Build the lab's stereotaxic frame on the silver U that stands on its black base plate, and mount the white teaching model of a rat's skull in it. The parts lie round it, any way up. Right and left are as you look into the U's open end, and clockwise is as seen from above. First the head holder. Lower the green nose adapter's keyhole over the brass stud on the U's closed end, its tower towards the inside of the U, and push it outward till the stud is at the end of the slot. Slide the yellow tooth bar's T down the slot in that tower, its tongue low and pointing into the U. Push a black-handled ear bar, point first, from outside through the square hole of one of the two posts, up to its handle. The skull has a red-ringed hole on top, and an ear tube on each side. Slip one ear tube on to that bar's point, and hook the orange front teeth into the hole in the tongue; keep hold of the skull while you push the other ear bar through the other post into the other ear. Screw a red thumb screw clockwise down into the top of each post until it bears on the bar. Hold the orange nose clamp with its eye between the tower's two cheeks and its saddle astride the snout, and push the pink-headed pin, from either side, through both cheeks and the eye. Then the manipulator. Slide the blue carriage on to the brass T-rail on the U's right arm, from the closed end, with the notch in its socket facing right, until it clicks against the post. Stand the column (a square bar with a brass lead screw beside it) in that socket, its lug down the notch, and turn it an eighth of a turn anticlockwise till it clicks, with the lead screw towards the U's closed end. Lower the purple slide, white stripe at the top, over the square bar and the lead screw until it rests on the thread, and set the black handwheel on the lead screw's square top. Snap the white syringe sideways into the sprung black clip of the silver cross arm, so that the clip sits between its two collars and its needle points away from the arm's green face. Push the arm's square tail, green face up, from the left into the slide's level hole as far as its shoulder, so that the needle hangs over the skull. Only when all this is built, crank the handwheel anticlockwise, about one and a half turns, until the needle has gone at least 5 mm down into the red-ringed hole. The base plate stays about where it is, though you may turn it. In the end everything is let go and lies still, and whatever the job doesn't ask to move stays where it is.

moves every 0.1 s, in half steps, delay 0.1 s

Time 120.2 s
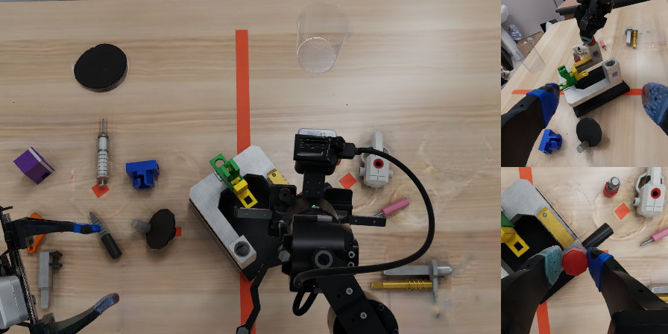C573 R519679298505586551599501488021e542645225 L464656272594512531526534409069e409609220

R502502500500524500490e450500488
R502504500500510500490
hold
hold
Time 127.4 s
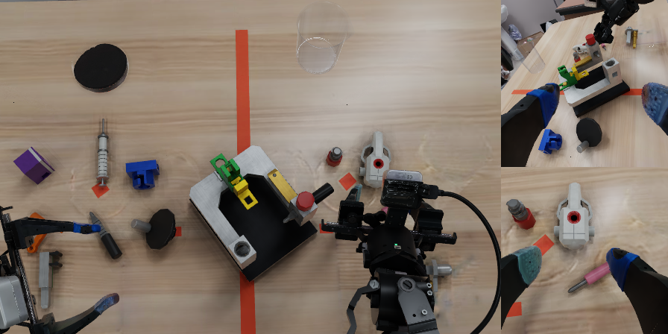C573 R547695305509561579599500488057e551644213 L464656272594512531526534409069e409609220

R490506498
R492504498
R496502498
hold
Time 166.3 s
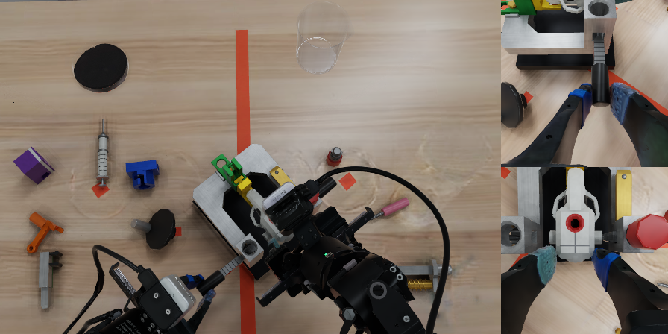C573 R511686288465582545579500561031e559642217 L488686270565550557564505423015e427633202

L504500502
L506500504
L506500504
L506500504
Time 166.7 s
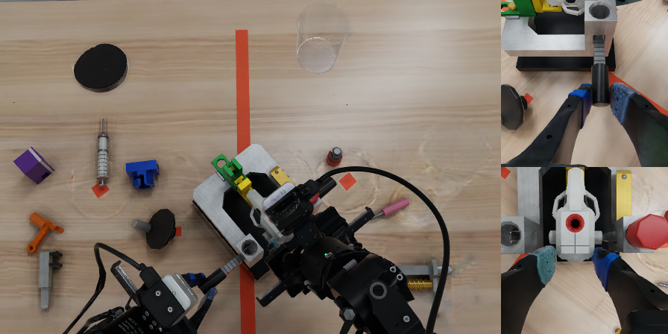C573 R511686288465582545579500561031e559642217 L489686271565550557564505423015e427633202

L506500502
L504500502
hold
hold
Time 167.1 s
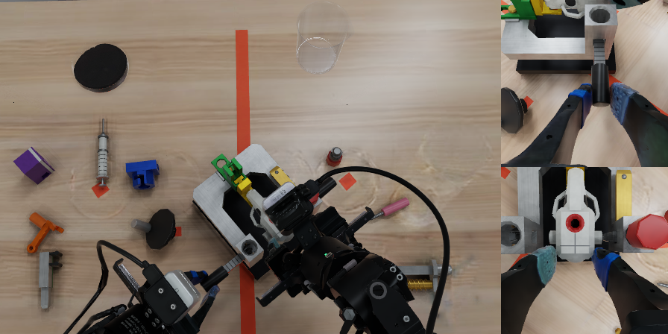C573 R511686288465582545579500561031e559642217 L489685271565550557564505423015e428634203

hold
L508500502500500498490
L512500505
L512498509
L512498509502502498490
L514498509
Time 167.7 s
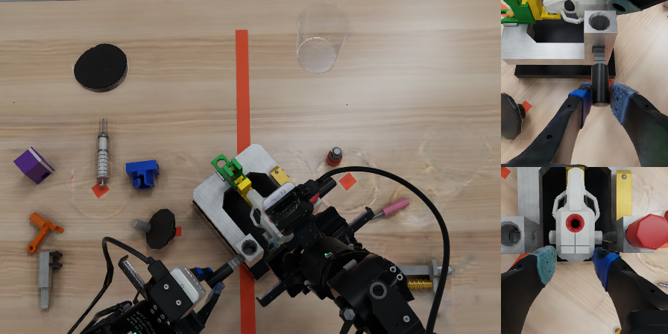C573 R511686288465582545579500561031e559642217 L491685272565550557564504423015e429635203

L514498509
L516496511
L518494511
L518494511
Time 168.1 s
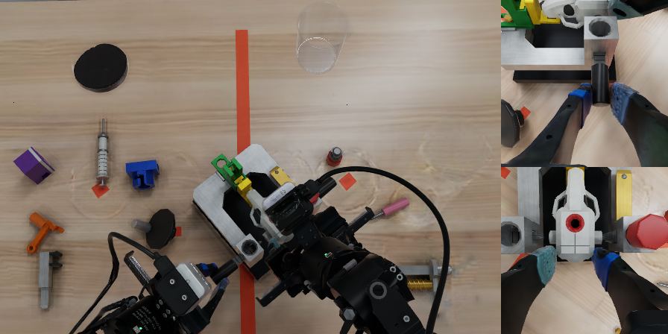C573 R511686288465582545579500561031e559642217 L492686274565550557564504423015e430636204

L518494511
L518494511
L518494511
L512494507
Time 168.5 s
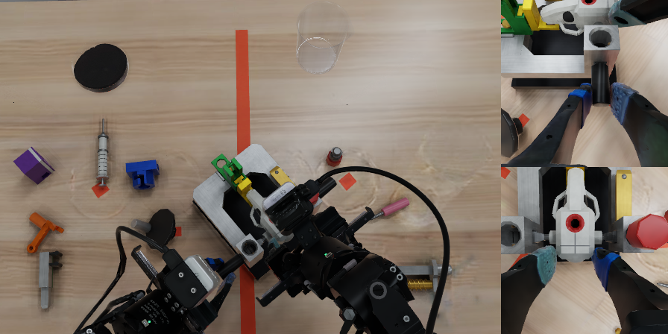C573 R511686288465582545579500561031e559642217 L494686275565550557564505423015e432637206

L510494504
L508492504
L508492504
L508494504
L508494504
L510492504
L510492504
R500500502500500500514 L508492504
R500500502500500500507 L508492504
R500500502500500500505 L508492504
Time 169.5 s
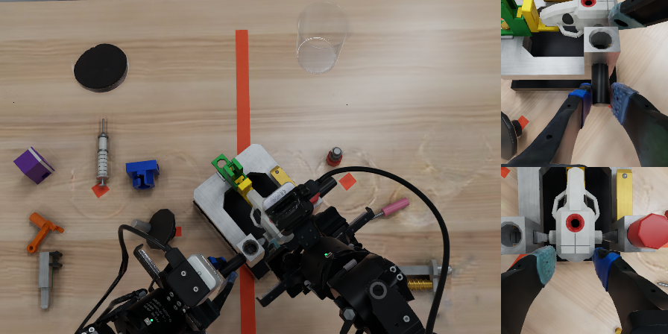C573 R511686288465582545579500561036e559642217 L495686275565550557564505423015e432637206

L508492504
R506484492 L508494504
R513470483 L508494504
R515462481 L508492504
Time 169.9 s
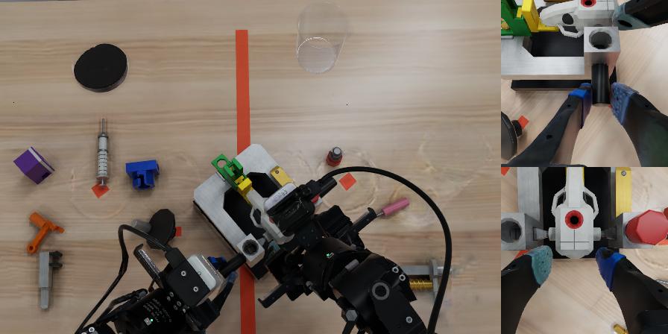C573 R512685287466583545579499562039e560641217 L495686275565550557564505423015e432637206

R515464479 L508492504
R507478486 L504498500500500498518
R502492494 L500504496498502500518
L500504496500502500514
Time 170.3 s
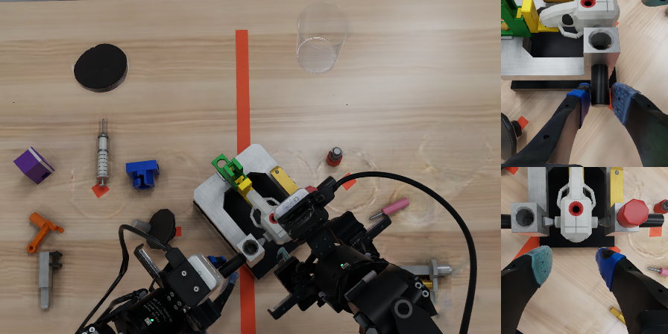C573 R514679284465582545579499562039e563640215 L495686275565550557563504423023e432637206

hold
L488492493500498500500
L478486489
L477484487
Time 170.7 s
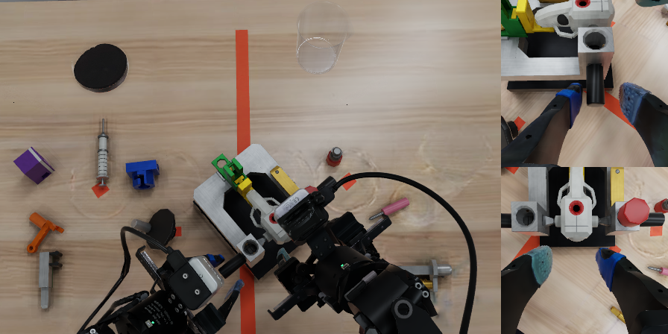C573 R514679284466582545579499562039e563640214 L495685274566550556563504422031e432637205

L480490493
L486490493
L488490493
L488490493
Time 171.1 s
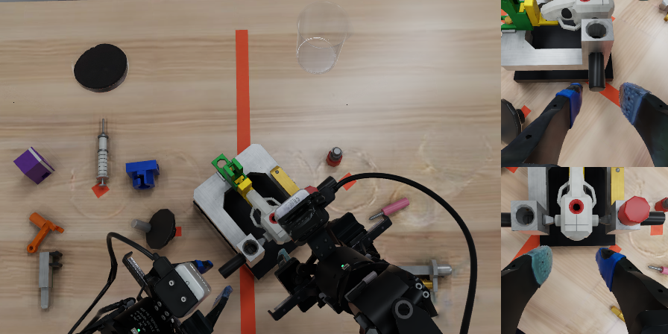C573 R514679284466583545579499562039e563640214 L492684272566551556563504422031e429634203

L486490493
L486490493
L488490493
L492492498
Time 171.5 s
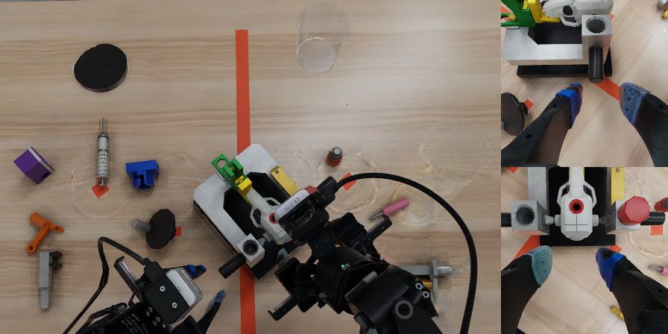C573 R514679284466583545579499562039e563640214 L490682271566551556563504422031e427633202

L496496500
L498496502
L498496502
L498496502
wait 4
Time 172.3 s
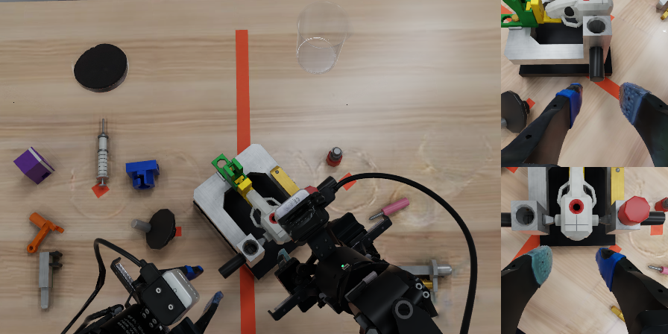C573 R514679284466583545579499562039e563640215 L489682270566550556563504422031e426631202

hold
R511466521498510498500 L487470511504504492500
R522432541496520496500 L477440523509512484500
R525430563502526498500 L473430531513514485539
R519454563502528502500 L475432531513514487539
R514480541498520502500 L485452521508510490525
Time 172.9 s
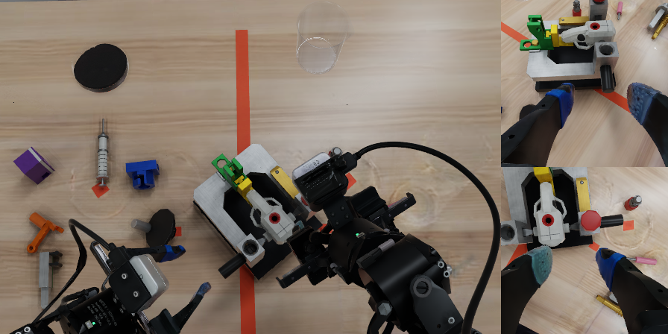C573 R520670291475585547587498550039e561641221 L485671274574540554558502419053e421628204

R514492541498520502500 L483452521510510490507
R520500545496528500500e492496542 L481442523511514486500
R514500539496522500500e498494538 L481454523508510492500
R514506537496520500500 L489484514e481480521
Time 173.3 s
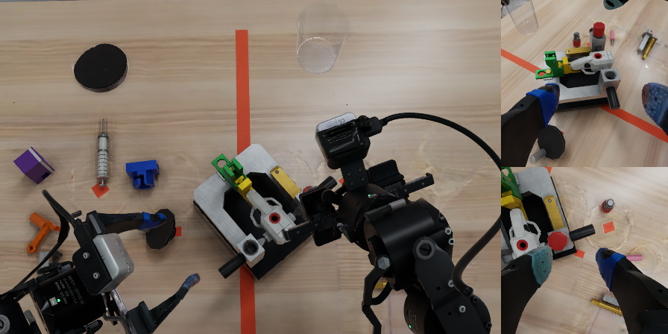C573 R525668299483586549594499534039e559641228 L482660278581530550551503414069e417624207

R524518541492530500500 Le485482517
R522524545492534500500 L500504500
R516526545492534502500 L500502500
R512532541490534504500e478494539 L500502500
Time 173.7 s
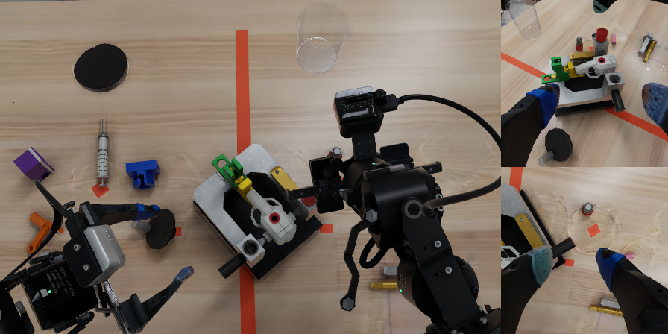C573 R531672306494589546599499514039e556640235 L481658279582529549550504414069e415621210

R508534538490534504500e476492539 L502502500
R503538532488532503500 L502504500e491488514
R495542528488530503500 Le489486516
R491546524488530503500 L500502500500502502500
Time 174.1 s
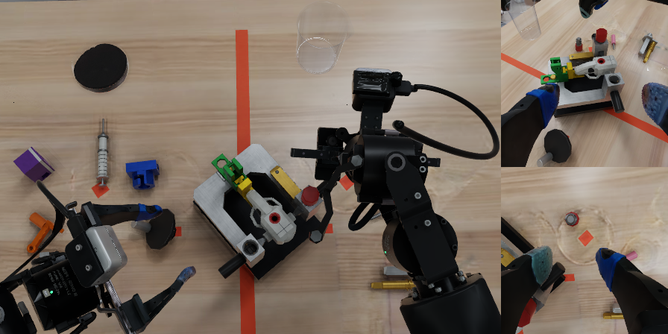C573 R534680312503592539599501489039e551639242 L482659279582529549550503414069e414621211

R487546519486532503500
R483544513486526503500
R483536511490518504500 L500502498
R484530505492514504500 L500502498498502500500
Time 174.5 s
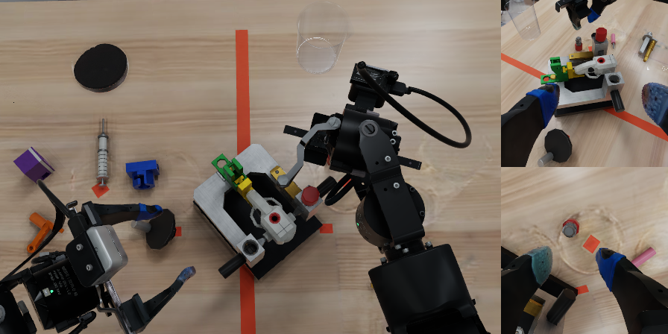C573 R534689315509595529595500469039e543637248 L482659279582530549550504413069e414620212

R484522505494510504500
R484516505498504502500 Le493490512
R488512505500502502500 L502502498e493490512
R486512503
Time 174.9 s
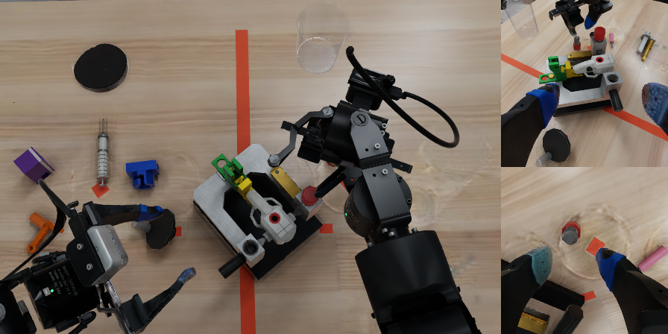C573 R534694316510596525593500462039e540636250 L482659279583530548549503413069e413619213

R488512505500500502500
R486512505
R486510507500500502500
R486504505
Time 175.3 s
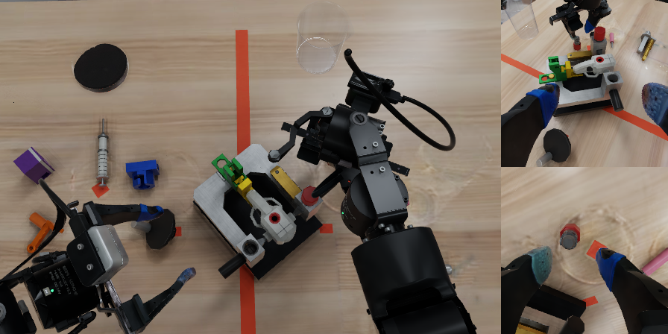C573 R534697316511596524592500460039e539635251 L482659279583530547549503413069e413619213

R486500503
R486498503
R486498503
R486498503
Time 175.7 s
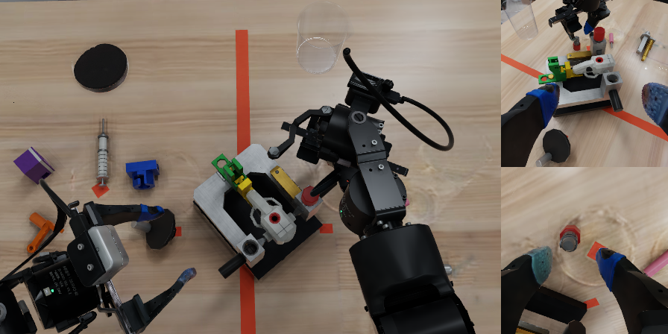C573 R534697316511597524592500460039e538635252 L482659279583530547549503413069e413619213

R486496503
R490496504
R496498504
R496498502
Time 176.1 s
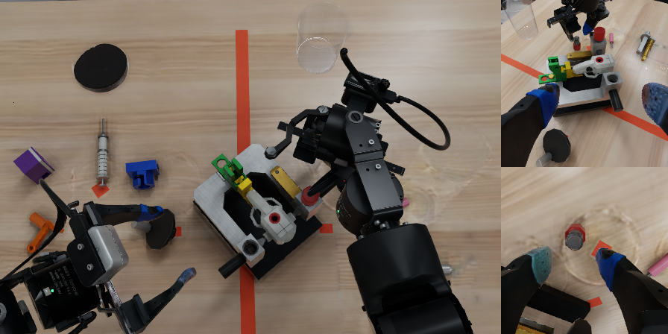C573 R532697316510597524592500460038e538634252 L482659279583530547549503413069e413619213

hold
hold
R500518500
R502530502
R502526498500502502500
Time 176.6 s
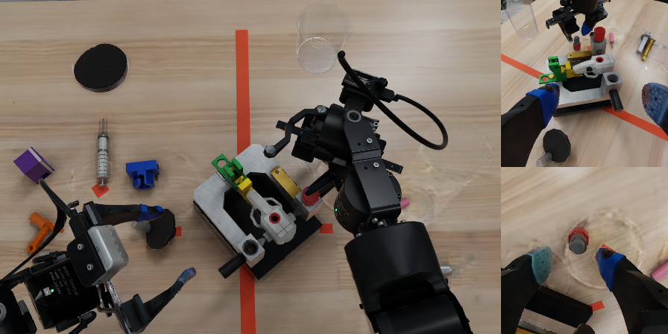C573 R532699317510596525592501461038e537634252 L482659279583530547549503413069e413619213

R502518500
R502518502
R500520500
R502510502
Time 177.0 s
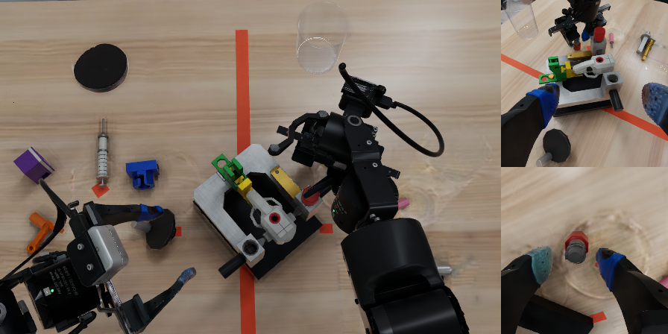C573 R532703317509596525592502460038e536633254 L482659279583530548549503413069e413619213

R500508502
R500510504
R500514502
R502514502
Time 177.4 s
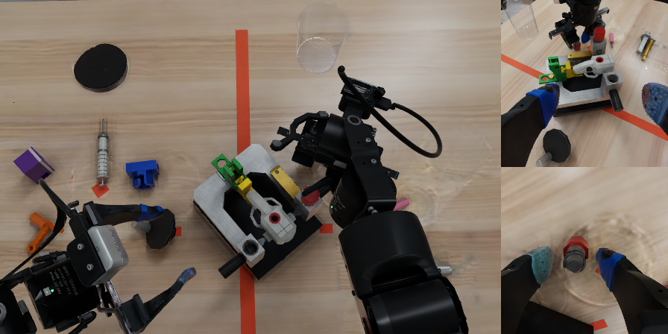C573 R532705318509596526592502460038e535631256 L482659279583530548549503413069e413619213

R502508500498500500461
R500502500498500500461
R498502498500500500476
R498502498500500500480
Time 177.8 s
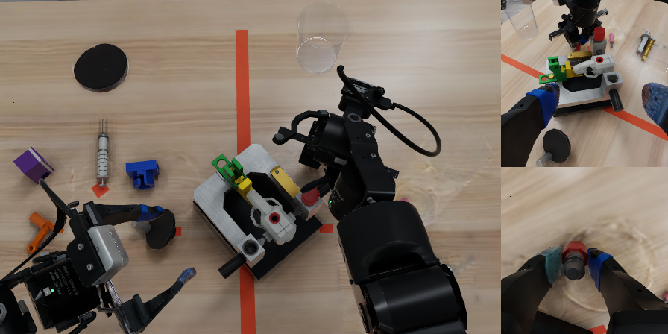C573 R533706318510596525592501460020e534628258 L482659279583530548549503413069e413619213

R500502496500500500480
R500502498498500500480
hold
hold
